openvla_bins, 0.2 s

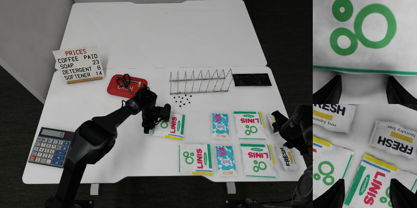R 477 125 739, 23 41 89, 33 82 -46, 51. L -26 86 920, 5 49 87, -15 87 -48, 52. Camera 861, -2 -48 -88

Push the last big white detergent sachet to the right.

128 128 128 128 128 128 133 131 128 128 128 128 130 132
